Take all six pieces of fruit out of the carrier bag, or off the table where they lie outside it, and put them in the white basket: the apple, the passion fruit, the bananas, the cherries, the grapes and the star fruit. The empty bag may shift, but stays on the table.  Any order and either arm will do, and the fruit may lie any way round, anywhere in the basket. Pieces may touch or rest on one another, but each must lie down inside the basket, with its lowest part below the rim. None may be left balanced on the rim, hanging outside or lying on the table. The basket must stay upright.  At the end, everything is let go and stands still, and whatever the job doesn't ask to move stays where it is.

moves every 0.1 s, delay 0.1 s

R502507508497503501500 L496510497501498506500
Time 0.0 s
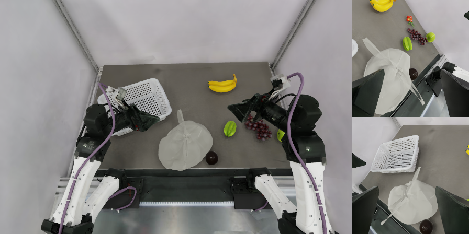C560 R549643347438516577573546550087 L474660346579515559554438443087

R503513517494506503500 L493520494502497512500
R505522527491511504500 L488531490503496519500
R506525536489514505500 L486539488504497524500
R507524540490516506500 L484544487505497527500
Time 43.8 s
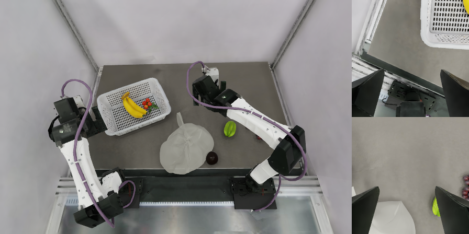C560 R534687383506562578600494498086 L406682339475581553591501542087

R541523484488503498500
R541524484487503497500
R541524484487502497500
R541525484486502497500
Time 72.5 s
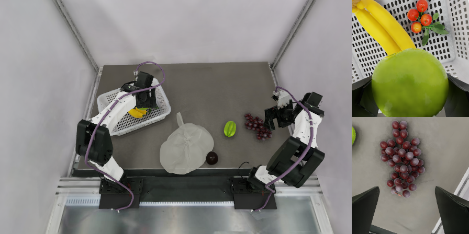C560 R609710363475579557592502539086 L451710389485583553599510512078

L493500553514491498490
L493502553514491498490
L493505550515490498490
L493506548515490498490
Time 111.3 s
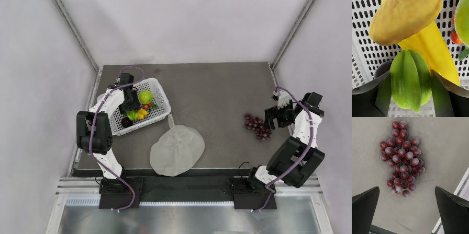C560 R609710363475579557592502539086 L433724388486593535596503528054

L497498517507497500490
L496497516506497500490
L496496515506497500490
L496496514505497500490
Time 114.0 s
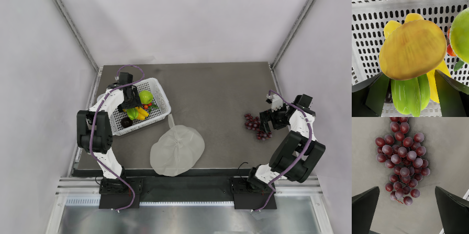C560 R607722364476583550593504538086 L432724393486591540595501531069

R505528506497504496500
R504525505499503497500
R502525503499502498500
R501525502498502498500
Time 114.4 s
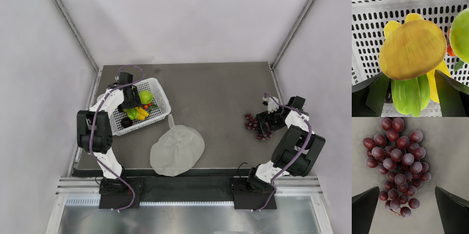C560 R608730365480586548594502535086 L432724393486591540595501531069

R500518502
R501515503
R500514501
R500516500
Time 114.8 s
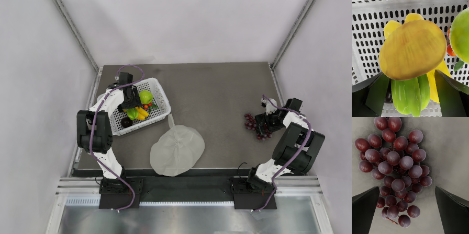C560 R608733366481586548594501535086 L432724393486591540595501531069

R498518499
R498518499
R498515499
R499511499
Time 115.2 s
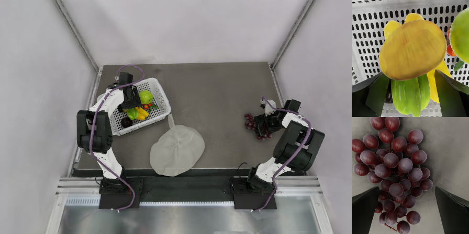C560 R608737366481586548594501534086 L432724393486591540595501531069

R499509499
R499508499
R498508498
R498508497
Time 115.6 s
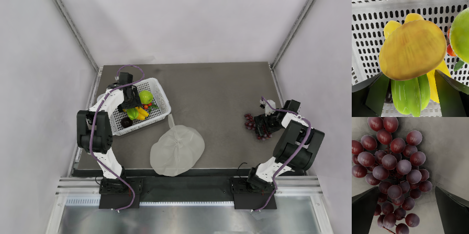C560 R609737366482586548594500534086 L432724393486591540595501531069

R498507497
R499505497
R500503498
R500502498499500500460
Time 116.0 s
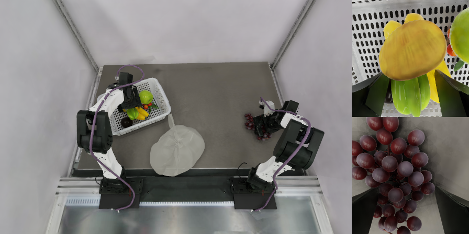C560 R608739366482586547594501534086 L432724393486591540595501531069

R500501499500500500460
R500501499500500500460
R499501498499499501460
R499501498499499501460
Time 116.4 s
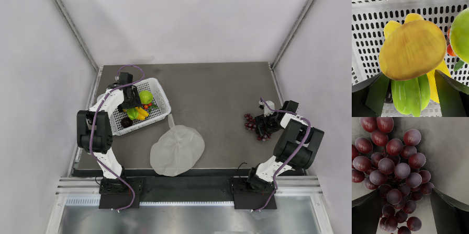C560 R608739366483586548594500534068 L432724393486591540595501531069

R499501498499499501460
R499500498
R499500498
R499500498
R498500499
R498500499
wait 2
R499489500 L500493500
R499478500500500500490 L500487500
R492463502502499498490 L500478500500501500500
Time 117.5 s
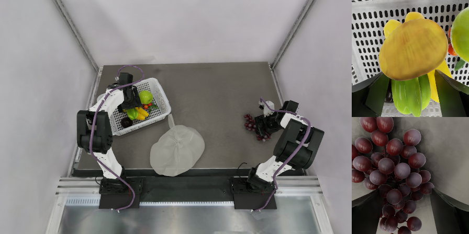C560 R608739365482587546594502534068 L432725392486591539595501531069

R488450506505499495490 L499467503500502500500
R481441512509498493490 L493454505501505500500
R477439518511499492490 L487447505501506499500
R474447517510501493490 L479451500499507498500
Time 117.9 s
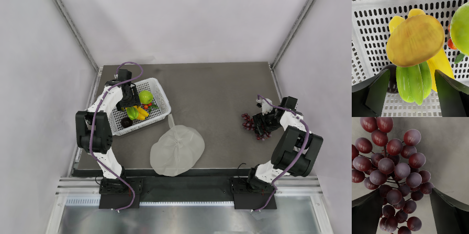C560 R602729364480588544592501539068 L431718392486592537596503529069

R472455515508503495490 L473457497497507498500
R472460514508505496490 L470467497496507498500
R472459516509505496490 L469473498496507498500
R471459519511506496490 L468479502496506498500
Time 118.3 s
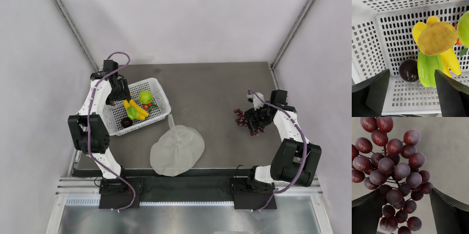C560 R591720366481587545590497544068 L421706392488592536597502526069

R470458521512506496490 L468484505495505498500
R470459522513507497490 L469485507494505498500
R469459522513507498490 L471484506493505497500
R468460522514507499490 L483488503495505497500
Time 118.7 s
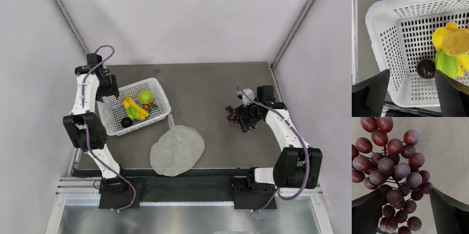C560 R579714368482587546588493547068 L409699393489593534597503525069

R467460523514507499490 L494494501496505497500
R466460523514508500490 L504501498497504497500
R465461524514508501490 L505502501498503498500
R464464525514508502490 L505501505
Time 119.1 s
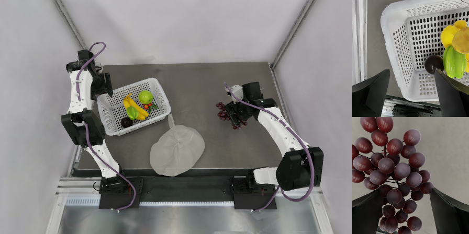C560 R567708370483585549587489548068 L404696392490595531597502523069

R463468525513508502490 L504501506
R462470525512508503490 L504500506
R461468526513508503490 L503500506
R460467526513508504490 L503500504
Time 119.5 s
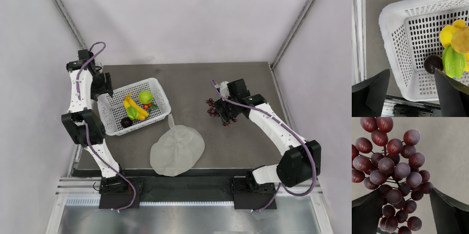C560 R554704372483584552586487549068 L405697393492595531598502522069

R459468526513508505490 L502500502
R459469525513508505490
R459470525513508506490
R458470525513507506490
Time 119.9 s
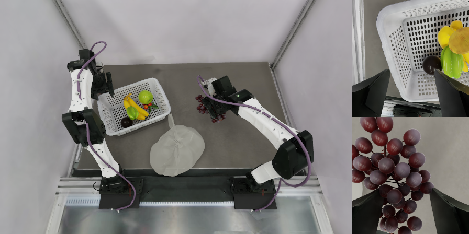C560 R541700376483582554586486549068 L406697393492595531598501521069

R456469525513507506490
R455469525513507507490
R455470525513507507490
R455471524513507508490
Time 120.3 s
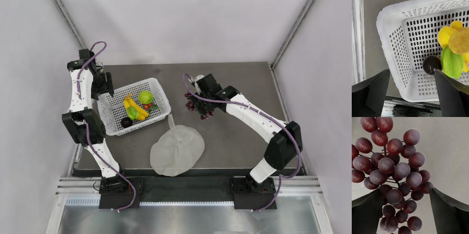C560 R528698379482580556585484550068 L406697393492595531598501521069

R455472524513507508490
R454472523513507509490
R454472523512507509490
R453472523512507510490
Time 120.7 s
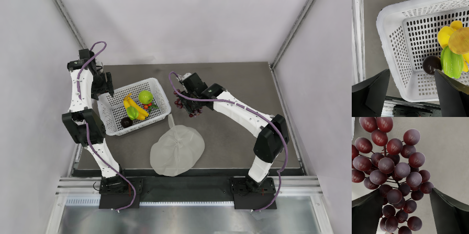C560 R514697382480578559585484550068 L406697393492595531598501521069

R453473523512507510490
R453474522512506510490
R453475520511506510490
R452476520511506511490
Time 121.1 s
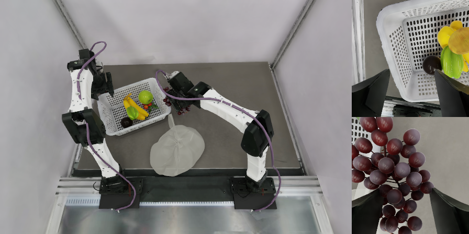C560 R500697385478576561585485551068 L406697393492595531598501521069

R452477520511506511490
R452479519511506512490
R452480519511506512490
R452481518511506512490
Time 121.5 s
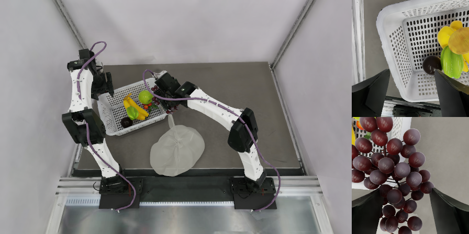C560 R487698388474574562585486551068 L406697393492595531598501521069

R452482519511505513490
R452484518511505513490
R453485517510505514490
R453487518510505515490
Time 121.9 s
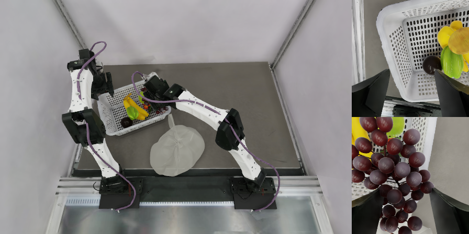C560 R473702390471572563584488552068 L406697393492595531598501521069

R453489517510505515490
R456493516510505516490
R457494516510504517490
R466486515510505516490
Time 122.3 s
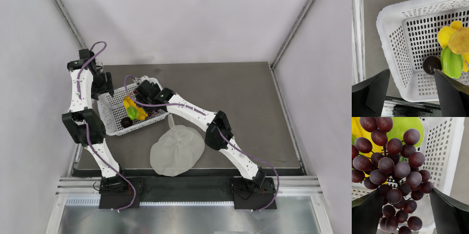C560 R463710391468571563584490554068 L406697393492595531598501521069

R470485516510505517490
R472486514509504516490
R473484514509504517490
R477488512508504515490
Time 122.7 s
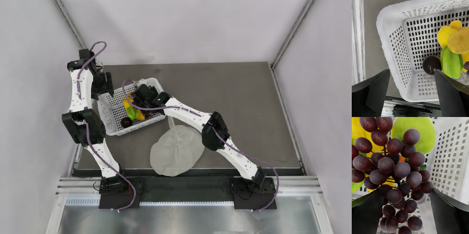C560 R458715392465568564584492553068 L406697393492595531598501521069

R480493510507503514490
R482493509506503513490
R482489509506503513490
R482482510507503514490
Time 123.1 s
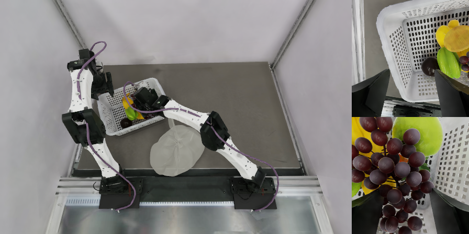C560 R457720392465568564584493554068 L405697394492595531598501521069

R482481511507504514490
R484485510507504513490
R485483509506504512490
R485482509506504512490
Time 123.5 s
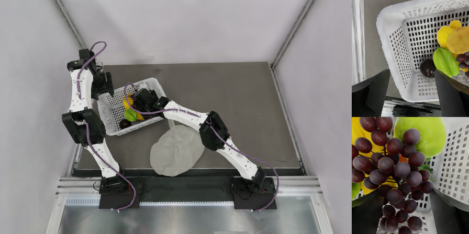C560 R456722393463567565584494554068 L405697394492595531598501521069

R487480508506504511490
R488480509506504511490
R488480508506504511490
R488480508505504511520
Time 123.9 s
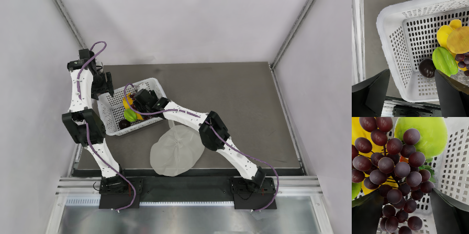C560 R455722393462566565584495554068 L405697394492595531598501521069

R489479508505504510520
R491479508505503509518
R492480508505503508500
R493482507505502507500
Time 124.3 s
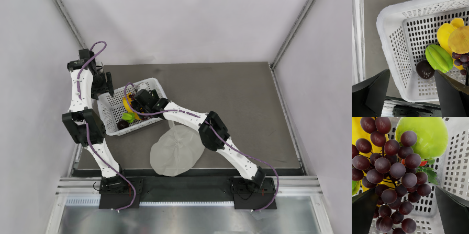C560 R454722393461564566585498552086 L405697394492595531598501521069

R495482505504502505500
R497484504503501503500
R499486502502501502500
R500487501
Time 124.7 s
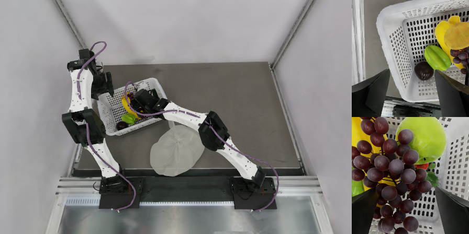C560 R453721395460561568586500551086 L405697394492595531598501521069

R499487501
R499488500
R499492500
R499496500
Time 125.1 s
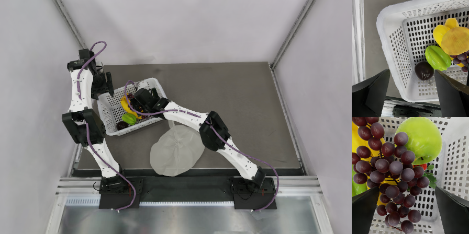C560 R453718395460560569587500550086 L405697394492595531598501521069

hold
hold
R501504499
R502506498
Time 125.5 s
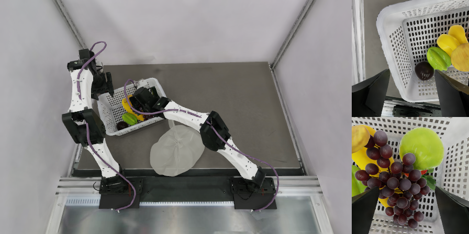C560 R452716395459558570586501550086 L406697394492595531598501521069

R502506498
R501506498
R502506498
R502506498
R501505499
R502499497
R502492496
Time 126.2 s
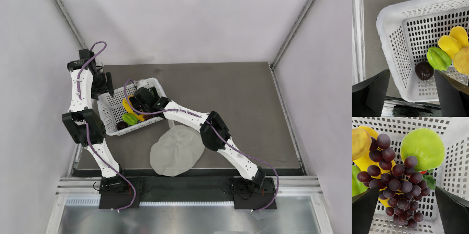C560 R452716395459559570586501550086 L406697394492595531598501521069

R503481495
R503470494
R508456491
R513446488
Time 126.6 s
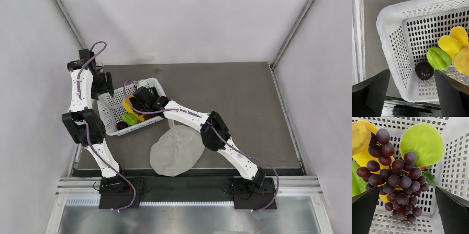C560 R454715394460561568586499551086 L406697394492595531598501521069

R521440484
R527441481
R532448478
R535458476
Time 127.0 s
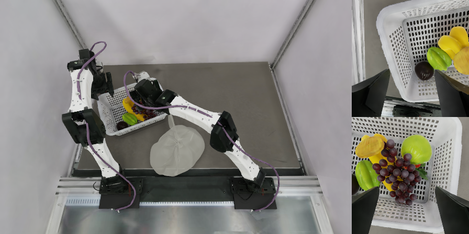C560 R459695389457558570586502551086 L406697394492595531598501521069

R525480483498501497500
R515499490498501496500
R507514496498501495500
R504522499497501494500
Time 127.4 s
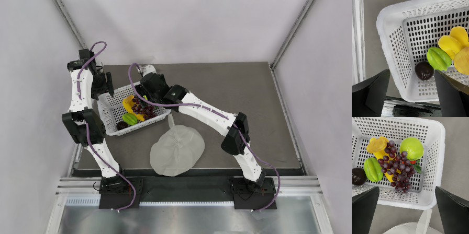C560 R465681385456555570586503551086 L406697394492595531598501521069

R503520499497501495500
R502517500498501496500
R501516501498501497500
R500515501499501497500
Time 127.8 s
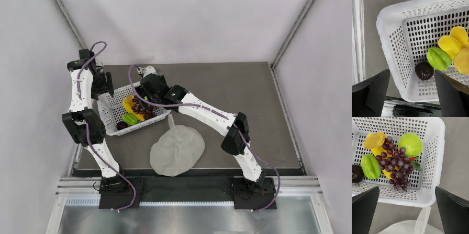C560 R466683384457558570586501551086 L406697394492595531598501521069

R499512501
R499509501
R498508501
R498506501
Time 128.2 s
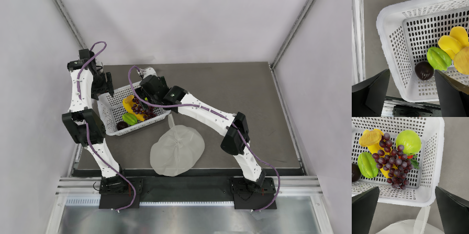C560 R466685384459559570586500551086 L406697394492595531598501521069

R498503501
hold
R499497500
R499497500
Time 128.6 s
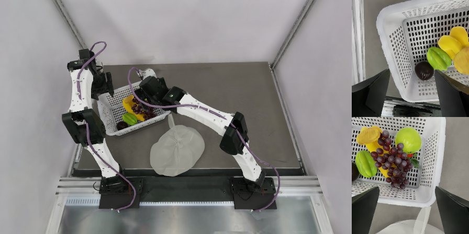C560 R466687384460560569586499551086 L406697394492595531598501521069

R499497500
R499497501
R499497501
R499496501
R500497501
R500497501
R499497501
R500497501
R500497500
R500498500
R500498500
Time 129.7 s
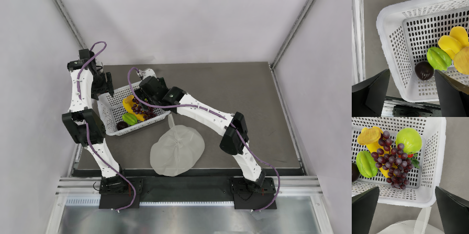C560 R466687384460559569586500551086 L406697394492595531598501521069

R500498500
R500498500
hold
hold
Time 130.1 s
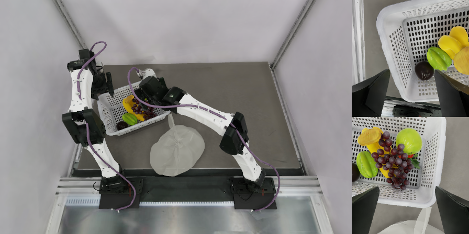C560 R466687384459559570586500551086 L406697394492595531598501521069

hold
hold
hold
hold
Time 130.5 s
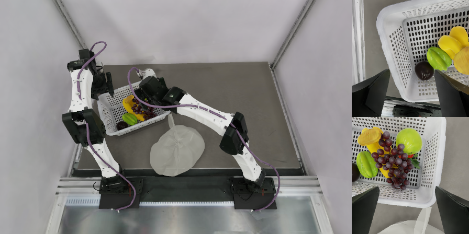C560 R466687384459559570586500551086 L406697394492595531598501521069

done
